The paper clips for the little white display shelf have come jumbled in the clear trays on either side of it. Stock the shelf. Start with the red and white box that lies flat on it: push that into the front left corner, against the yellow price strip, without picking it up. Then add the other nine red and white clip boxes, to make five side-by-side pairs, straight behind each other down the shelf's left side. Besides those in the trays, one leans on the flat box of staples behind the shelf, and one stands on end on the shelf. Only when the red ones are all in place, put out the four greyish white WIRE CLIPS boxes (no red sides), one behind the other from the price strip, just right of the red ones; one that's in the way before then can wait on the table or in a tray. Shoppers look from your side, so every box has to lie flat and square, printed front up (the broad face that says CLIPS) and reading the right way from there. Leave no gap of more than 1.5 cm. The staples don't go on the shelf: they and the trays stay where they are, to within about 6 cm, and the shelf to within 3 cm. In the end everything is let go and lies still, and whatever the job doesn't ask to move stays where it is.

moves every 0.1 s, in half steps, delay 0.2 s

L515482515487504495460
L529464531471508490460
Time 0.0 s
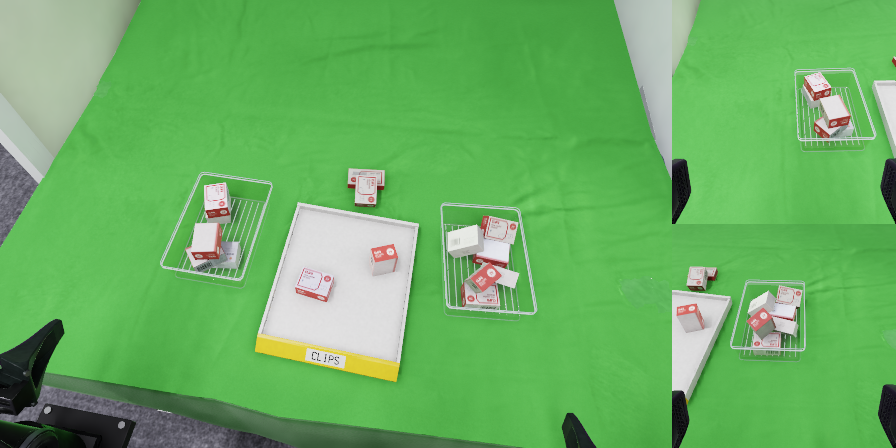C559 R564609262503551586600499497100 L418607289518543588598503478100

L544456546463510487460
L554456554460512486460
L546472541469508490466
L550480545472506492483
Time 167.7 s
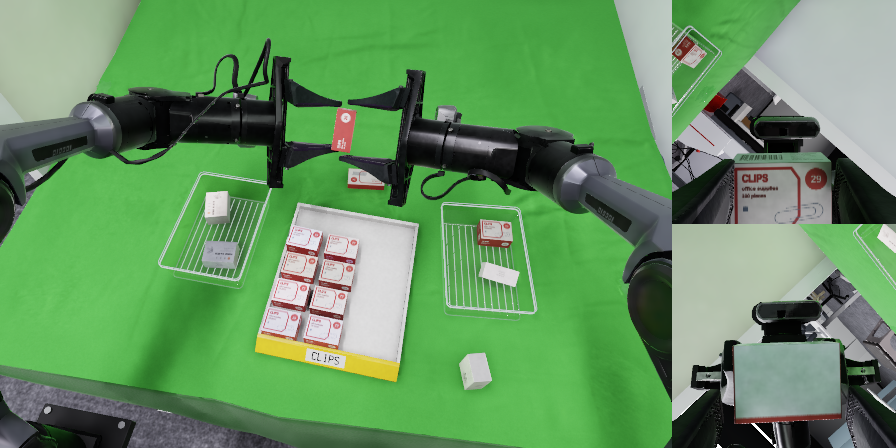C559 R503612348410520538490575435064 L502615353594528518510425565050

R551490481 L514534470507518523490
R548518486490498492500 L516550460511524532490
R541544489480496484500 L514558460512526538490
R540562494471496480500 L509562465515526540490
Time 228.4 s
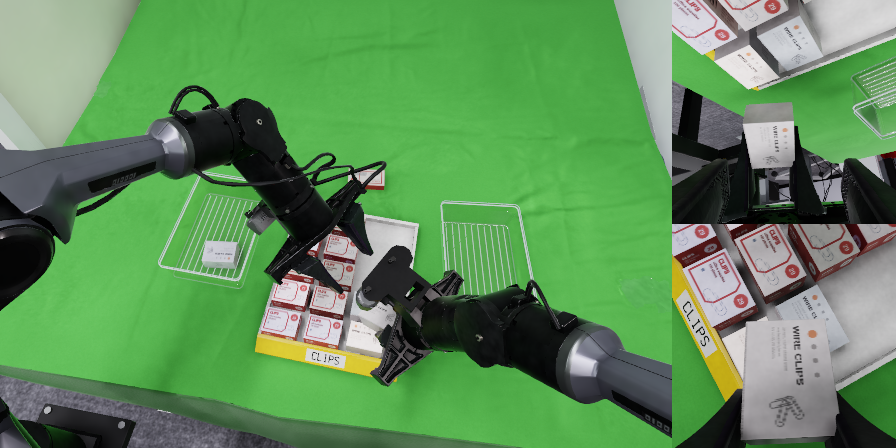C559 R519652299468589532564496576037 L505637310551579465565492575058

R492476520509500504490 L499486494
R494476520509502504490 L499488494
R495480515507502505490 L499492494
R496488511505502503490 L499496496
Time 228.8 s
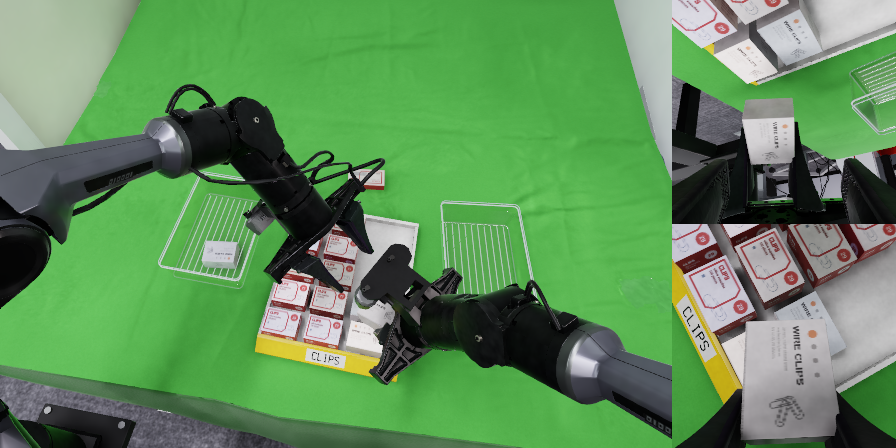C559 R518651300467588534564495577037 L505635310552578464564492576058

R497494507
hold
hold
hold
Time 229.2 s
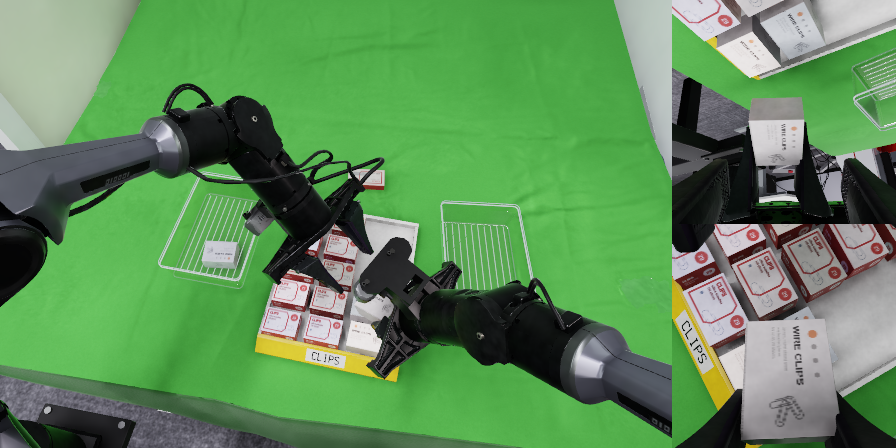C559 R517649302466587536564494576037 L505635309552577464564492576058

hold
L510516492
L517528484498498500500
L521534483
L520528488
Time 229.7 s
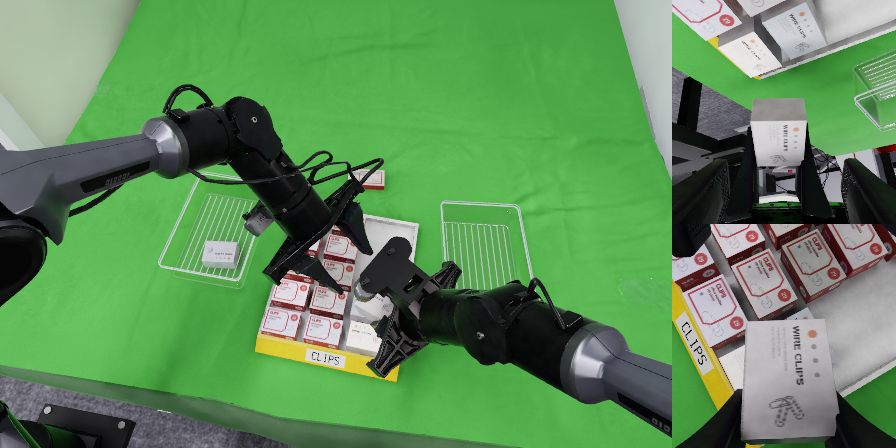C559 R517649302466587536565494576037 L505636308552577463564493577058

L519530492
L517528492
L517530492
L517528492
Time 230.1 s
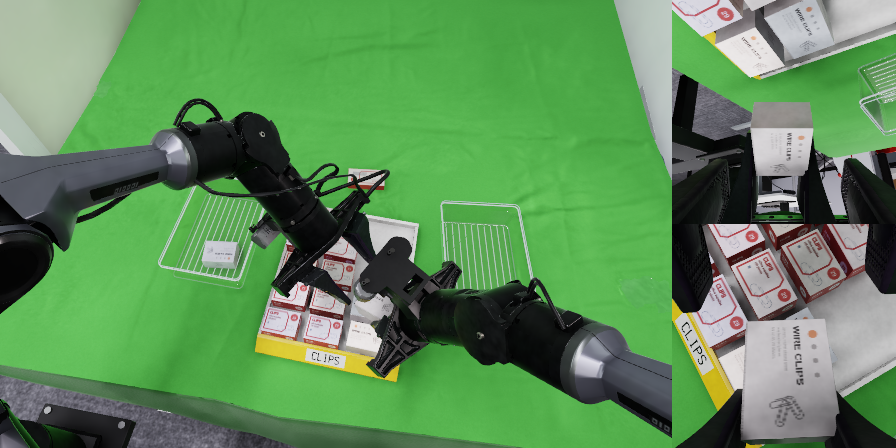C559 R517649302466587536565494576037 L507638307553577464563494578058

L517528492
L515528493
L515528493
L511524496500500502500
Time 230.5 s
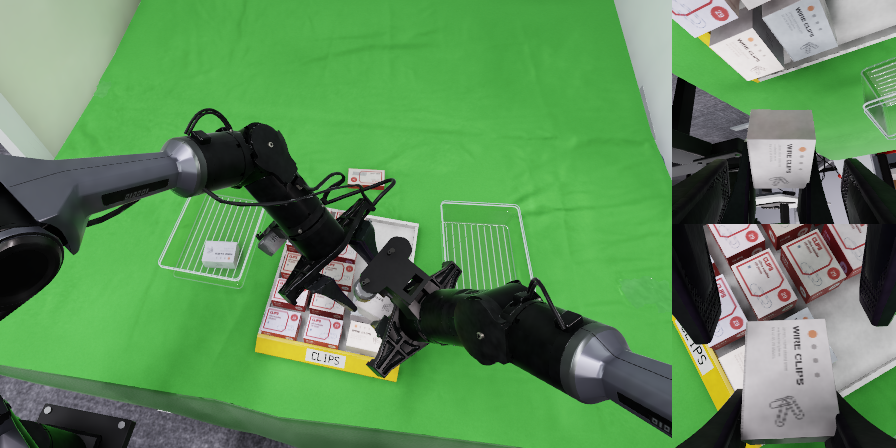C559 R517649302466587536565494576037 L510641305553577464563494578058

L510518498
L506514499
L506514501
L506512501
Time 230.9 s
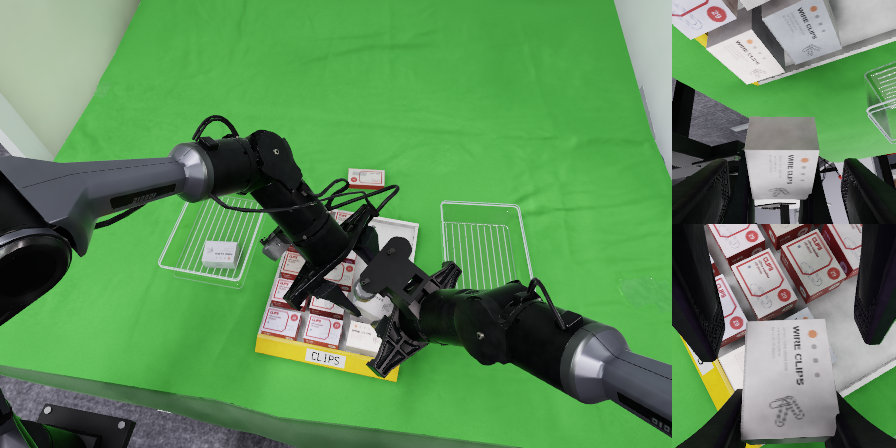C559 R517649302466587536565494576037 L510642304553577463563494578058

L506512501
L504510501
L502504502
hold
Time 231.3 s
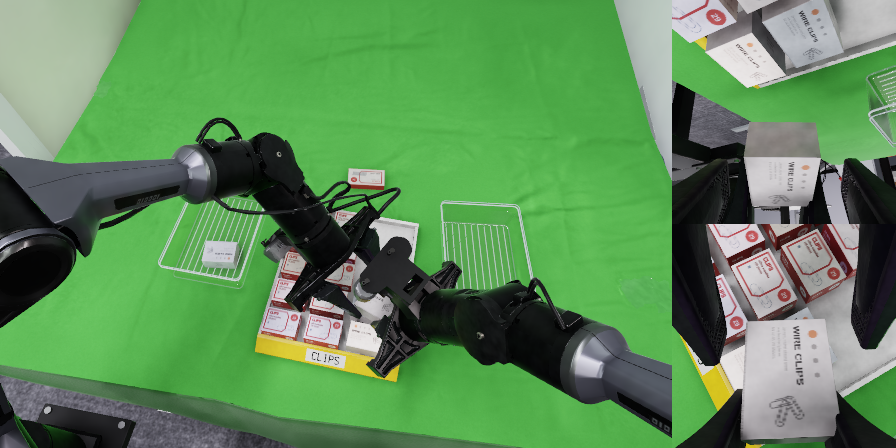C559 R517649302466587536565494576037 L511643304552577463563494578058

hold
hold
L500500500500502500471
L500500500500500500471
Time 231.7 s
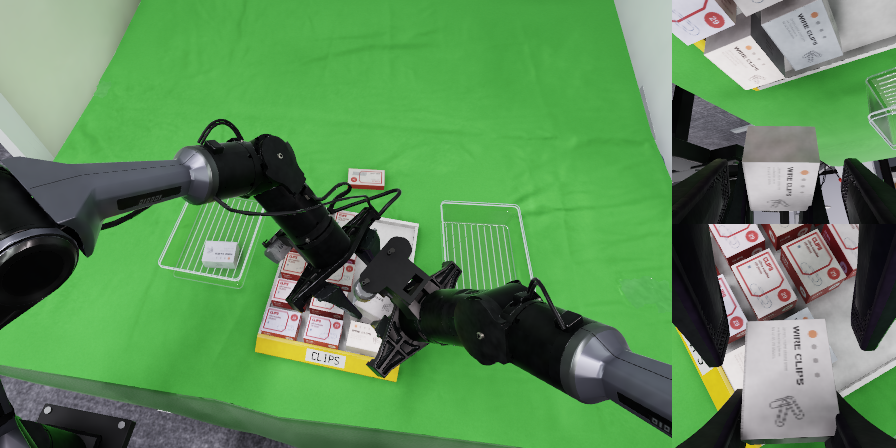C559 R517649302466587536565494576037 L511644304552577464562494578058

L500500500500500500484
L500500500500500500491
L500500500500500500492
L500500500500500500492
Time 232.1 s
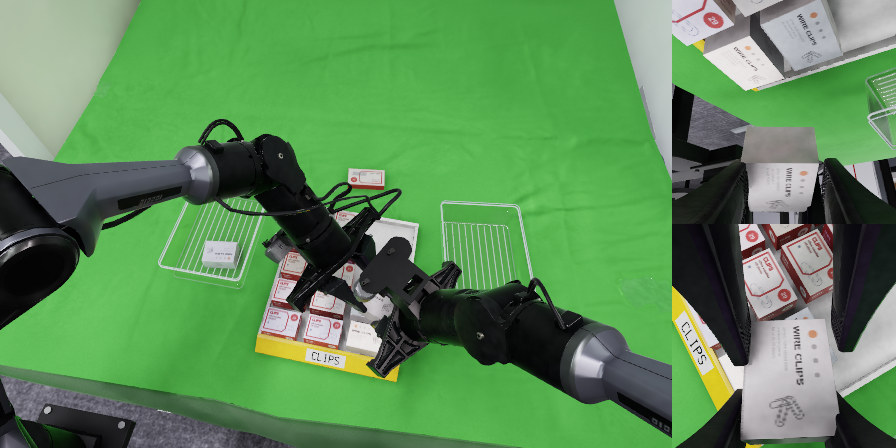C559 R517649302466587536565494576037 L511644304552577464562494578037

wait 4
R500500500500500500514
R500500500500500500514
R500500500500500500510
hold
hold
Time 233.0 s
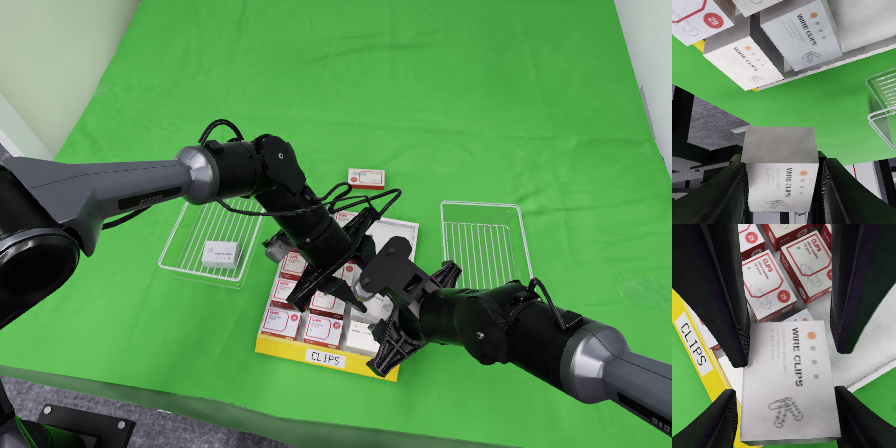C559 R517649302466587536565494576049 L511644304552577464563494578037

hold
R507486492 L499506506501496506490
R513470485 L499514513501492512490
R518458478 L500520518501488516490
R519456475 L498522521502484520490
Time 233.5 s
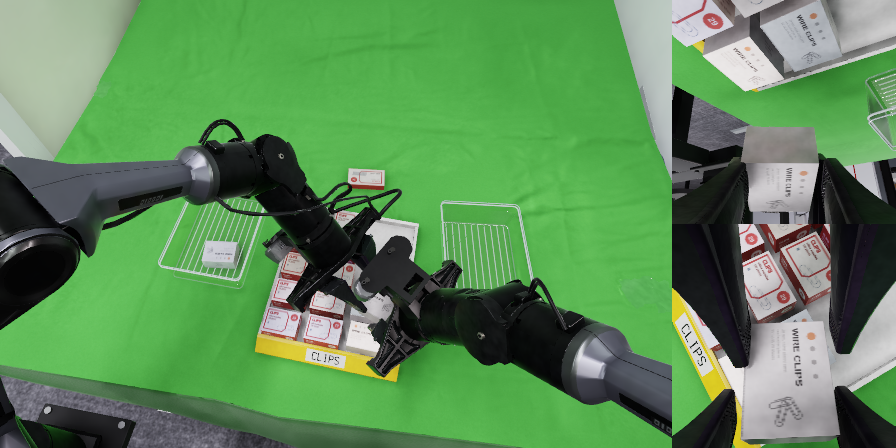C559 R518647301465586537565493576050 L511645305551578464562495579037

R535474499496514499500 L499522523504482520490
R549492518489526498500 L498522529506480519490
R560504534487538499500 L498522529506482517490
R563508538487540499500 L500520527504482518490
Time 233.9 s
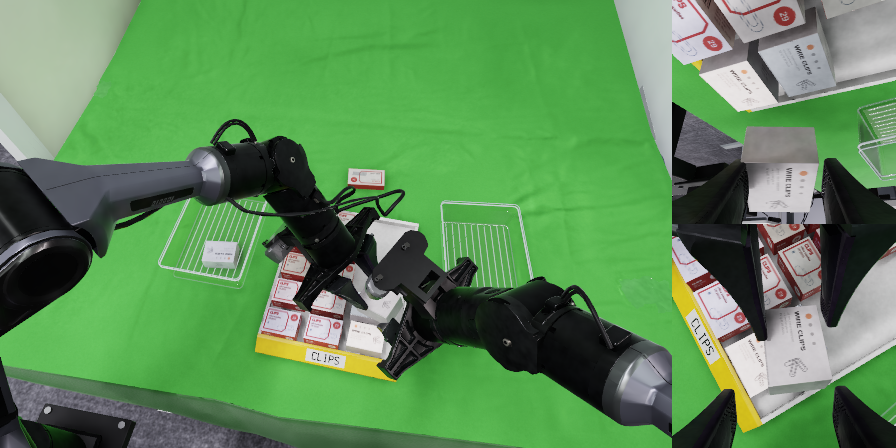C559 R521642300467586538567494574050 L511648307546583469556500583037

R567514535487542499500 L501518526506482517490
R568516533487542499500 L502518528505480515490
R570516530487542499500 L502516528507480515490
R571514528485542499500 L502516530507480515490
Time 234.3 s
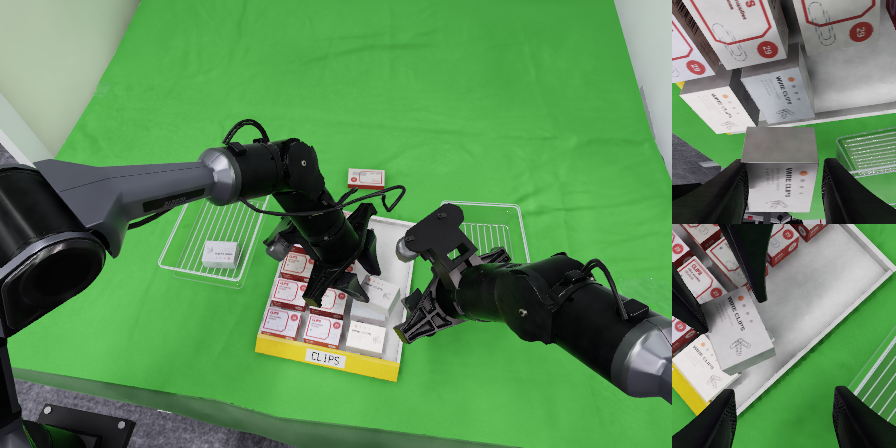C559 R531642307475588540582497557050 L512651311541588475548503588037

R575514525487542499500 L503514532507478513490
R576514523487542499500 L503514532509478512490
R572514520487538499500 L505512532508480510490
R565514515489534498500 L506510529508482509490
